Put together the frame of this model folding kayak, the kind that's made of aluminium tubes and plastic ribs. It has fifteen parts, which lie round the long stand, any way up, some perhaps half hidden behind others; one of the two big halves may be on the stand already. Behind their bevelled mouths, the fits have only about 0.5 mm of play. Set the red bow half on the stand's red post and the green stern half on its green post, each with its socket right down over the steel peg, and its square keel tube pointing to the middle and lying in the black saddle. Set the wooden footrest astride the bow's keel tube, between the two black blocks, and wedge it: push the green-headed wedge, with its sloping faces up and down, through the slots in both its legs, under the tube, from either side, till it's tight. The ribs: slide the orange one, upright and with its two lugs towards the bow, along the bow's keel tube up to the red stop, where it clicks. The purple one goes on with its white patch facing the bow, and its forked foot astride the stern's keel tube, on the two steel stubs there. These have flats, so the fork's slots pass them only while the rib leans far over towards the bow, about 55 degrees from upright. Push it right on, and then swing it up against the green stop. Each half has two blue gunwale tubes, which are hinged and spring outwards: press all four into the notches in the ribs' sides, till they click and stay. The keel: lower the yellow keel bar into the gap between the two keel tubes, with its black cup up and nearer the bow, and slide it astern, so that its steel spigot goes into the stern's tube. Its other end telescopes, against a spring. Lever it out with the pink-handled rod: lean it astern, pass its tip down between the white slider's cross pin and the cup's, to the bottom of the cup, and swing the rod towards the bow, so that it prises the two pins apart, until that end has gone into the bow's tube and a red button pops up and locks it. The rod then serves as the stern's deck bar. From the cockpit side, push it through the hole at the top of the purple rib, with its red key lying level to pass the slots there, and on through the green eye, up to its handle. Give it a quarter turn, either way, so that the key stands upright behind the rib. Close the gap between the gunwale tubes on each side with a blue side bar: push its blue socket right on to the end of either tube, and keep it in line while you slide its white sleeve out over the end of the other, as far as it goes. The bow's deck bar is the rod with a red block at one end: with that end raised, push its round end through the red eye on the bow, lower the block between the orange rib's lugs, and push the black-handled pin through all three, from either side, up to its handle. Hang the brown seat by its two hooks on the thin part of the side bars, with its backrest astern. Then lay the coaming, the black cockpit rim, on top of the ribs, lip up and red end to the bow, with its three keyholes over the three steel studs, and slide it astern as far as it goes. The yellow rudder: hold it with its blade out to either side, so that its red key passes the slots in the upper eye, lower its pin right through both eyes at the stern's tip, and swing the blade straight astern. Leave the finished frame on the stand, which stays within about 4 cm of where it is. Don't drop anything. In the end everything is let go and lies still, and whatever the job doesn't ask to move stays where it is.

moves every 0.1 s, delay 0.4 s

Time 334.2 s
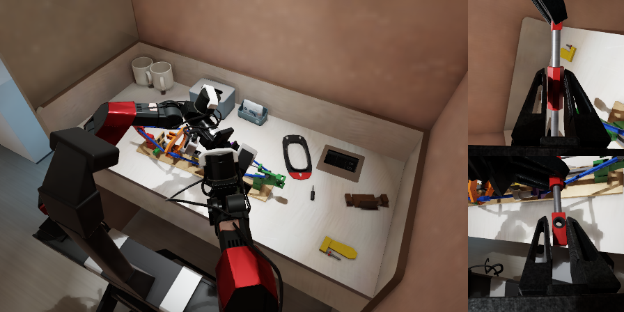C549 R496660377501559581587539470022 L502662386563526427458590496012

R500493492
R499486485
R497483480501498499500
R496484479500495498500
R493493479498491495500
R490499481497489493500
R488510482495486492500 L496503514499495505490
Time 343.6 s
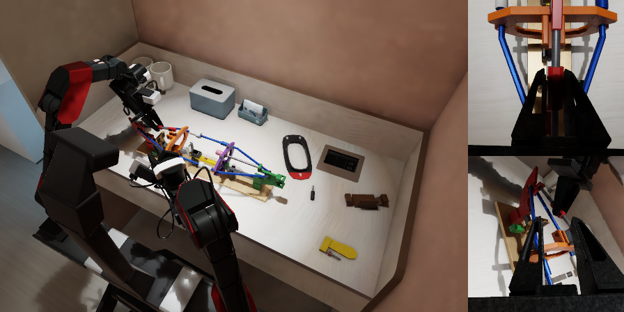C549 R439672409446507584552424539023 L438685444561574471458500409012

L502503499502500504490
L502503498502501504490
L501503498502501505490
L501503499502500505490
L502502499501500504490
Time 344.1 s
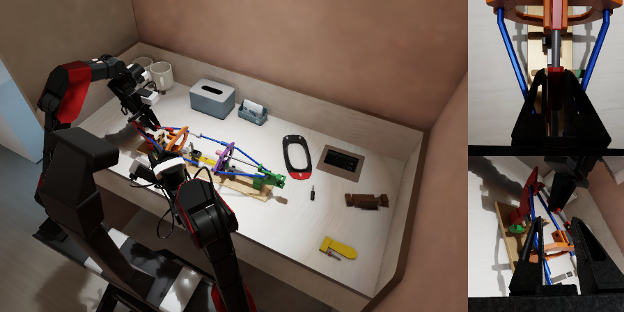C549 R439672409446507584552424539023 L436687445558577473458500409012

L502502499501500503490
L502502499501500503490
L501502498501500504490
L502502498501500504490
L502503498502500504490
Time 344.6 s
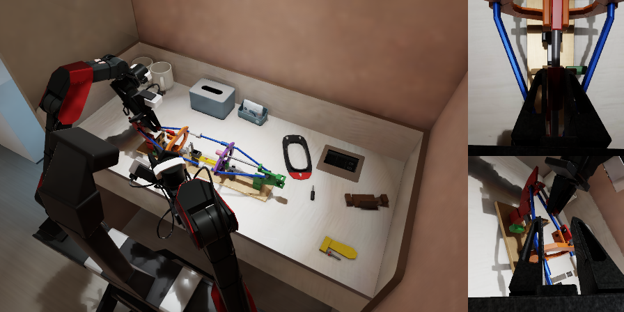C549 R439672409446507584552424539023 L436688445552582476458500409012

L502503499502500505490
L502503498501501505490
L502501498
L501501499
L501500499
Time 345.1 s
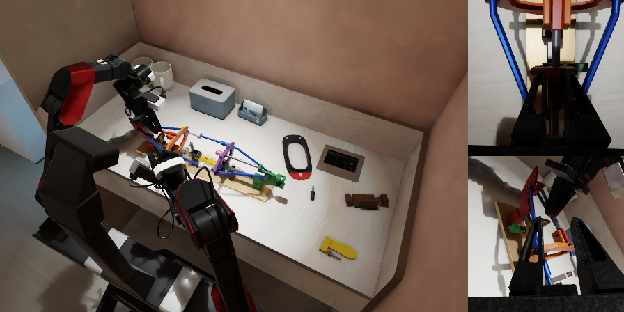C549 R439672409446507584552424539023 L436690445546586479458501409012

hold
R512501510496504500506 L501500499500500500514
R524502519492507500506 L501500499500500500513
R527500520493508501500 L500500499500500500511
R527497518494508501500 L497495501
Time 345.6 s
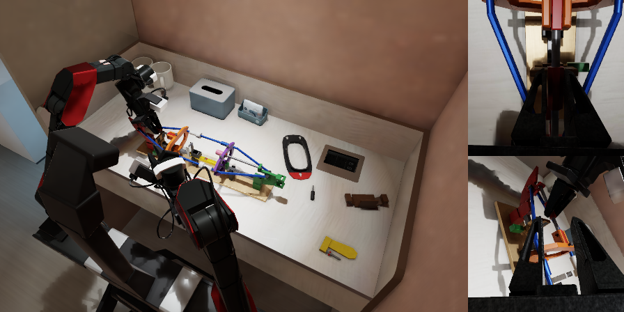C549 R439672409446507584552424539023 L436690445544587479458500409012

R529498518492508501500 L494489503
R533497520492509502500 L493485504
R523496513496506501500 L495490505
R523497510495506501500 L494490505501498500500
R528498511493507502500 L491488506503498500500
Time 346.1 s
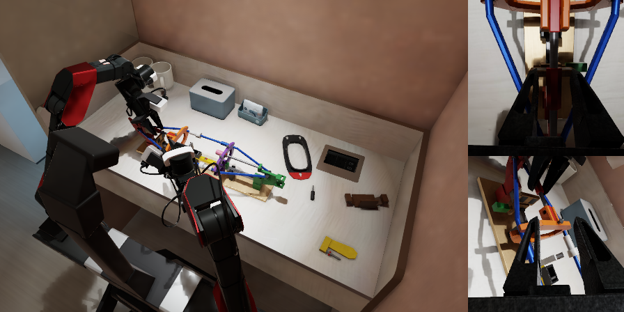C549 R452675419458519589557430542028 L436688444544587479457500410025

R536495514493509502500 L489483508504497500500
R524495509495506501500 L492487505503498499500
R524497507495506502500 L491490506506497499500
R530498506493507503500 L488491508508495500500
R539497508492510503500 L486489510509494499500
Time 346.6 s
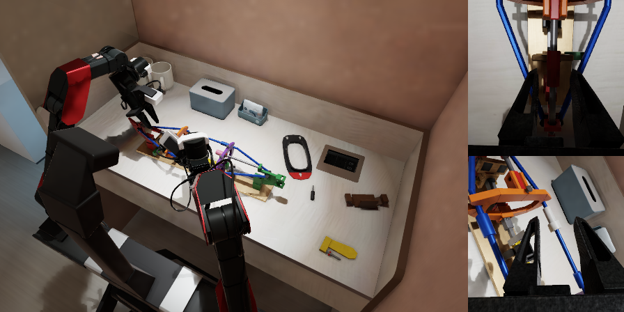C549 R464674425468527591563435542028 L433683446544588482459501409025

R525496505496506502500 L491493507506496499500
R524498504495506502500 L489495507507495500500
R530504503492508503500 L487495509509493500500
R538504505491510503500 L484492509511492499500
R538506503491509503500 L484491509512493499500
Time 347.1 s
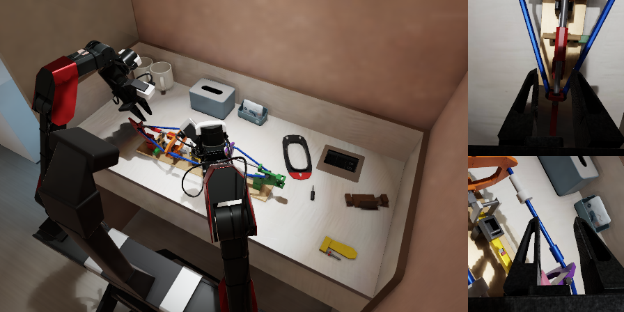C549 R480673430480537591571442539028 L427677450545589496466513407025

R537508502491509504500 L483492509512493500500
R536509501491510504500 L484493510511492500500
R536508499491510504500 L484493510511492499500
R537508497491510504500 L483493510511492499500
R535507496491509504500 L483494508510492500500
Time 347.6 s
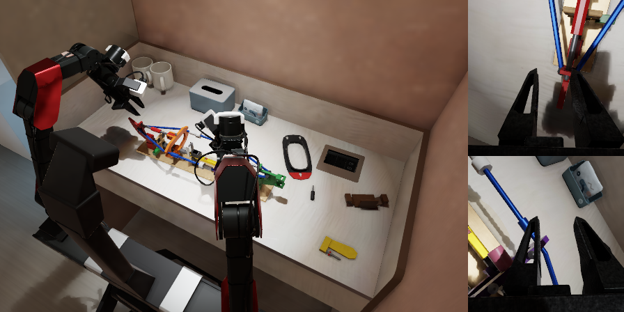C549 R496675431491549587580451536028 L421674455544588517476530408025

R534508494491509505500 L484493509511492500500
R535509492491510505500 L484493510512492499500
R533509492492510504500 L484493509511493499500
R532511492492510505500 L484494508510493500500
R532514490491510506500 L485494508510493500500
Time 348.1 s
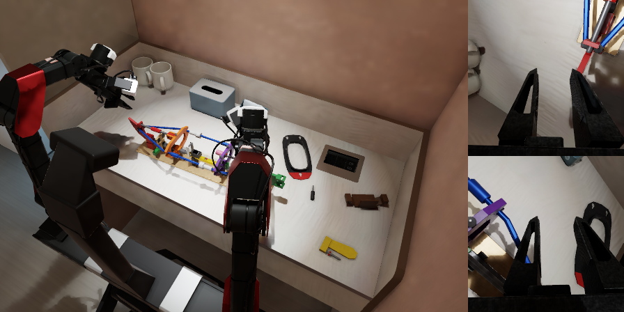C549 R513678429501561579588462529028 L413671460540583540489547413025

R531514490491509505500 L487495507509494499500
R529515490491509506500 L490496505506496499500
R530517489491510507500 L492498504504497500500
R528516489492509506500 L494498503504497500500
R527517487491509506500 L496499501
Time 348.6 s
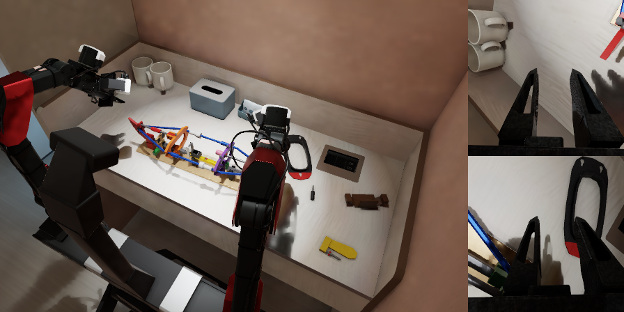C549 R530683425508573568594472518028 L407667464535573558498563422025

R527517484491510507500 L498500500
R525515486492509506500
R525515484492509506500
R526516481491510507500
R523515482492509506500
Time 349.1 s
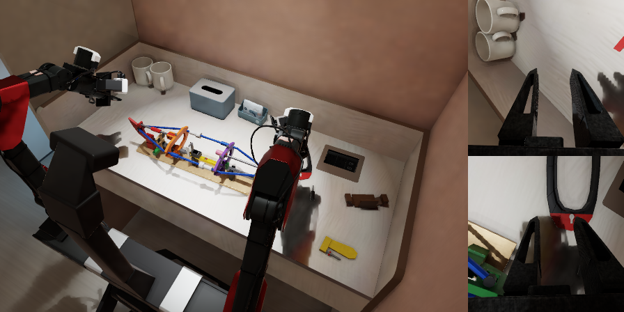C549 R542689419511581557598483507028 L405667465533570563501566425025

R521515483493509506500
R518514484493509507500
R517513485494508506500
R511510491496505504500
R505511494497503503500
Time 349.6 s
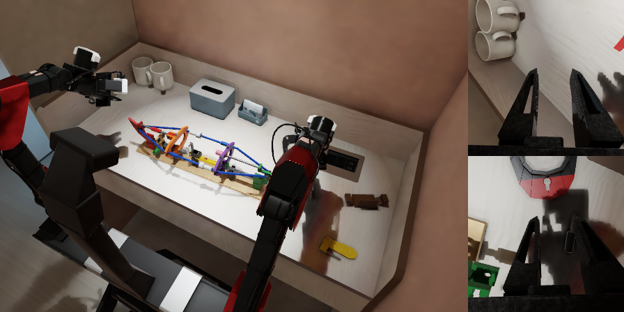C549 R555695410510590543599493491028 L404667465533570563501567425025

R504512495498502503500
R504512494498502503500
R504511495497502502500
R502510497498502502500
R501508498
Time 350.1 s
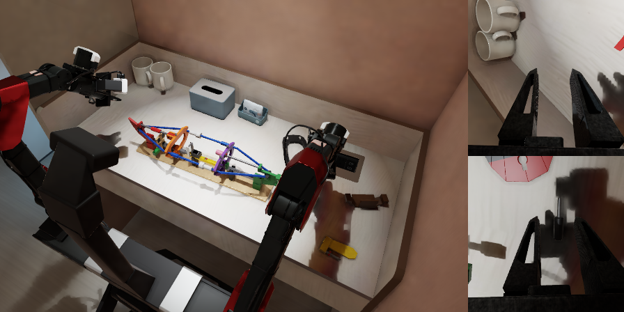C549 R561699406509593536599497483028 L404667465533570563501567425025

R502507499
R502508501
R501509502
R500507501
R500504500
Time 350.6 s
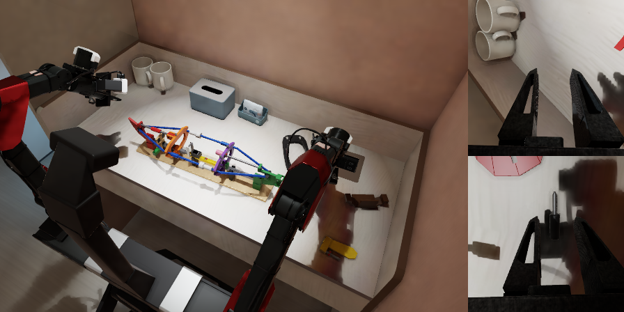C549 R563703404507594534598499480028 L404667465533570563501567425025

R499503500
R499502500
hold
hold
hold
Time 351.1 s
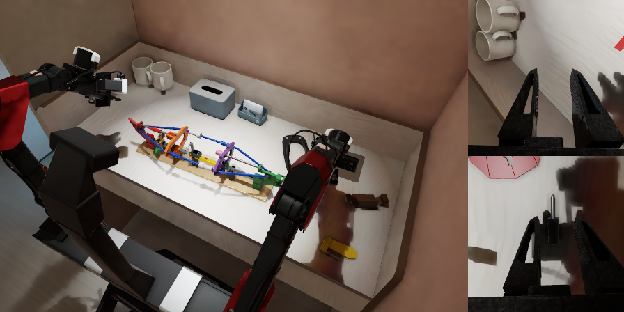C549 R563705405507594534598499480028 L404667465533570563501567425025

R499508502
R499513504
R498512503
R499511503
R499509504
R499510503
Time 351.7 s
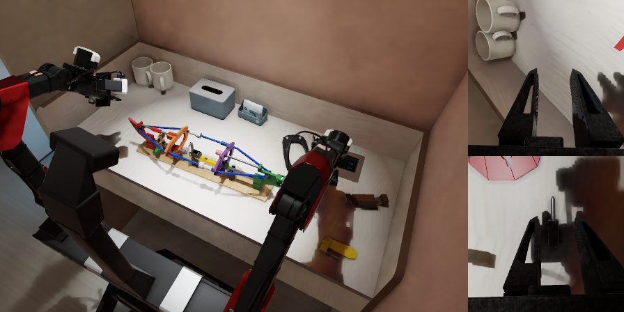C549 R563707406507594534598500480028 L404667465533570563501567425025

R498508502
R498507502
R499507503
R499506503
R499505502
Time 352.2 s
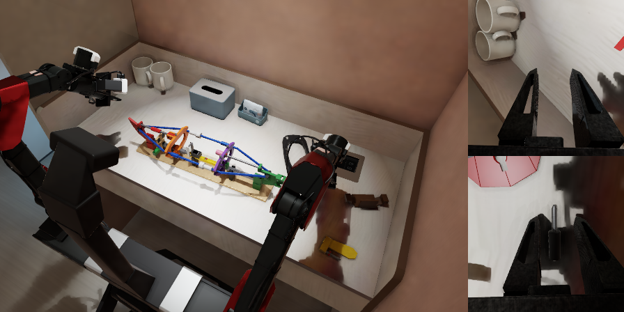C549 R563712407507594534598500480028 L404667465533570563501567425025

R499504502
R499502502
R499501501
hold
hold
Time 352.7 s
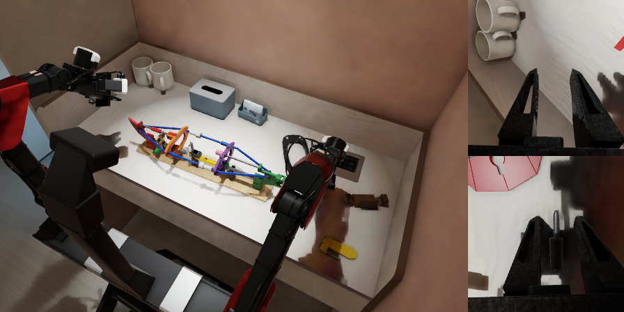C549 R563714407507594534598500480028 L404667465533570563501567425025

hold
hold
hold
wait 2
R500500500500500500471 L500500500500500500507
R500500500500500500471 L500500500500500500507
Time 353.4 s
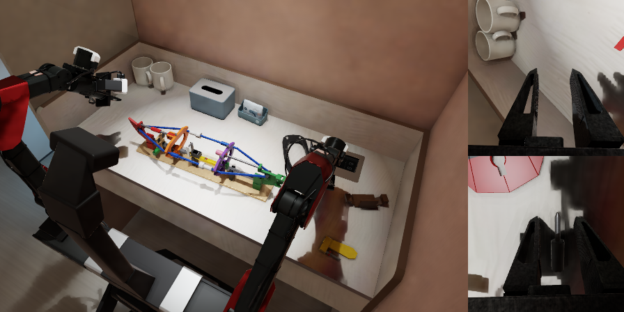C549 R563714408507594534598500480028 L404667465533570563501567425025

R500500500500500500485
hold
hold
hold
R499489501 L507501492497498494500
R498478502501500499497 L515502485495496488500
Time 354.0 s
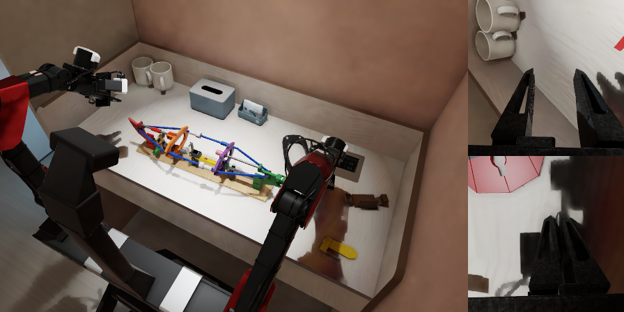C549 R563714408507594534598500480004 L404667465533570563501567425032

R493469504503501499497 L519502480494497486500
R488463505504501499497 L519502478494496486500
R490471504504500499497 L513502485496497491500
R486473505505500498497 L512502486497499492500
R481472504505501499497 L514502486496497489500
R477469505505500499497 L515502484496497489500
R476467503506500499497 L514502484496497489500
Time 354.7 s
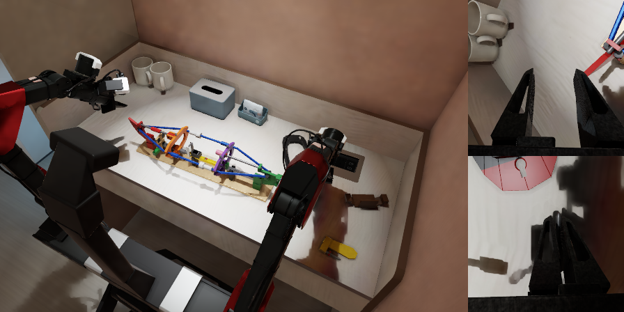C549 R559703409507593536598500480004 L411667458542567561522557421032

R475468501506500499497 L514502484496497489500
R475467501506500499497 L513502484496497490500
R475468500506500500497 L513502484496497490500
R474469498506500500497 L514502484496497489500
R474468498507500500497 L514503484496497489500
